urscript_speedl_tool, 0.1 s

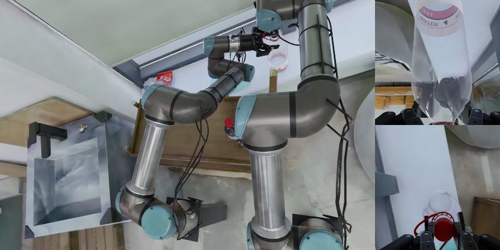R -11 1024 680, 1 100 -1, -1 -1 -100, 31. L -10 1086 676, 92 37 9, -9 -1 100, 62. Camera 1347, -36 89 27, 93 37 0

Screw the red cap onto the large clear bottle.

speedl(in_tool([-0.001, -0.006, -0.005, 0.00, 0.00, 0.53]), a=5) # right
rq_move(255) # right
speedl(in_tool([0.000, 0.000, 0.000, 0.00, 0.00, 0.00]), a=5) # left
rq_move(187) # left
